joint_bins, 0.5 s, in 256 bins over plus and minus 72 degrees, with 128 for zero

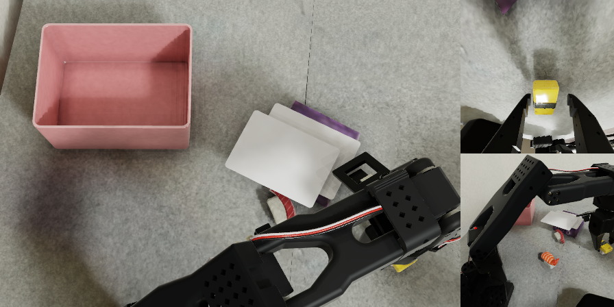R joints 56 50 -45 85 7, 149 -230 23, 0 0 -100, 60 -80 0, 36. Camera -24 -98 675, 35 3 -94, 10 -100 0

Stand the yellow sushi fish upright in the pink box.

128 128 127 129 127 27
